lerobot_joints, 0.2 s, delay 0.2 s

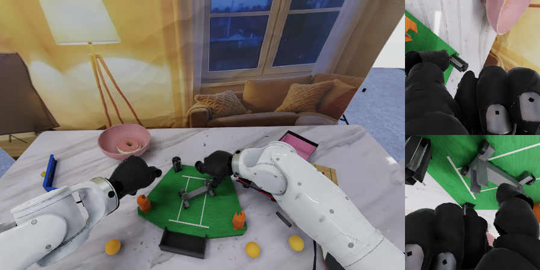R joints -62 -68 51 -79 -56 -28 29, 504 -24 97, -10 23 -97, -91 -41 0, 43, tips -63 -105 192, -52 -159 205, -50 -116 104, -25 -109 113, -14 -106 107. L joints 74 -32 -44 -116 88 -3 -21, 467 177 160, 43 10 -90, 79 -52 32, 31, tips -22 118 209, -9 146 209, -23 116 122, -2 110 119, 11 106 111. Camera 164 -9 619, 72 1 -69, 0 -100 -2
{"right_j1.pos": -61.8, "right_j2.pos": -67.7, "right_j3.pos": 51.2, "right_j4.pos": -79.3, "right_j5.pos": -56.5, "right_j6.pos": -27.6, "right_j7.pos": 29.0, "right_grip.pos": 46, "right_thumb_x.pos": -63.1, "right_thumb_y.pos": -104.7, "right_thumb_z.pos": 191.9, "right_index_x.pos": -51.8, "right_index_y.pos": -158.8, "right_index_z.pos": 205.0, "right_middle_x.pos": -49.9, "right_middle_y.pos": -116.0, "right_middle_z.pos": 103.8, "right_ring_x.pos": -25.5, "right_ring_y.pos": -108.8, "right_ring_z.pos": 112.8, "right_little_x.pos": -14.1, "right_little_y.pos": -106.5, "right_little_z.pos": 107.4, "left_j1.pos": 74.0, "left_j2.pos": -31.8, "left_j3.pos": -43.7, "left_j4.pos": -116.1, "left_j5.pos": 87.6, "left_j6.pos": -3.3, "left_j7.pos": -21.2, "left_grip.pos": 32, "left_thumb_x.pos": -22.3, "left_thumb_y.pos": 117.7, "left_thumb_z.pos": 208.8, "left_index_x.pos": -9.5, "left_index_y.pos": 146.5, "left_index_z.pos": 209.0, "left_middle_x.pos": -23.3, "left_middle_y.pos": 116.4, "left_middle_z.pos": 121.8, "left_ring_x.pos": -2.4, "left_ring_y.pos": 109.5, "left_ring_z.pos": 119.3, "left_little_x.pos": 11.2, "left_little_y.pos": 106.1, "left_little_z.pos": 111.4}

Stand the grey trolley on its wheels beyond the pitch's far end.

{"right_j1.pos": -61.8, "right_j2.pos": -68.3, "right_j3.pos": 50.6, "right_j4.pos": -76.9, "right_j5.pos": -57.9, "right_j6.pos": -28.0, "right_j7.pos": 26.8, "right_grip.pos": 49, "right_thumb_x.pos": -62.9, "right_thumb_y.pos": -104.8, "right_thumb_z.pos": 191.8, "right_index_x.pos": -51.5, "right_index_y.pos": -158.4, "right_index_z.pos": 204.9, "right_middle_x.pos": -49.9, "right_middle_y.pos": -116.0, "right_middle_z.pos": 103.8, "right_ring_x.pos": -25.5, "right_ring_y.pos": -108.8, "right_ring_z.pos": 112.8, "right_little_x.pos": -14.1, "right_little_y.pos": -106.5, "right_little_z.pos": 107.4, "left_j1.pos": 74.1, "left_j2.pos": -31.8, "left_j3.pos": -43.7, "left_j4.pos": -116.1, "left_j5.pos": 87.5, "left_j6.pos": -3.3, "left_j7.pos": -21.2, "left_grip.pos": 35, "left_thumb_x.pos": -21.8, "left_thumb_y.pos": 118.2, "left_thumb_z.pos": 208.6, "left_index_x.pos": -9.4, "left_index_y.pos": 146.4, "left_index_z.pos": 209.0, "left_middle_x.pos": -23.3, "left_middle_y.pos": 116.4, "left_middle_z.pos": 121.8, "left_ring_x.pos": -2.5, "left_ring_y.pos": 109.5, "left_ring_z.pos": 119.3, "left_little_x.pos": 11.2, "left_little_y.pos": 106.1, "left_little_z.pos": 111.4}
